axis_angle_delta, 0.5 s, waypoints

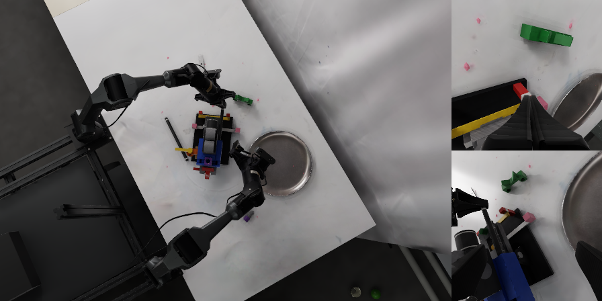R 474 -82 160, 28 65 -70, 38 -75 -55, 99. L 496 133 91, 30 -41 -86, 72 -50 48, 0. Camera 310 -223 1442, 8 14 -99, 88 -48 0

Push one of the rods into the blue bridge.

right position: 0.0 0.0 0.1; rotation: 0.21 0.84 0.50 0.5; gripper: 9.9
left position: -1.2 -1.8 0.0; rotation: -0.24 0.17 -0.96 0.5
